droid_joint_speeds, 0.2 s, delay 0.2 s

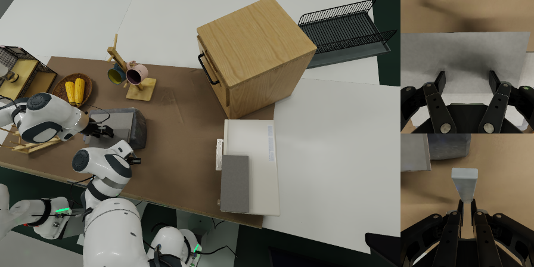R joints 79 -23 -40 -151 -31 138 54, 343 -111 73, 19 2 -98, 16 -99 1, 14. L joints -63 0 21 -119 0 119 131, 428 48 136, 0 0 -100, -18 98 -1, 70. Camera 255 -583 921, 30 20 -93, 20 -97 -15

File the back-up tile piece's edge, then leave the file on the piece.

[-0.04, -0.09, 0.06, -0.05, -0.02, -0.06, 0.03, 1.00, 0.00, 0.00, 0.00, 0.00, 0.00, 0.00, 0.00, 0.20]
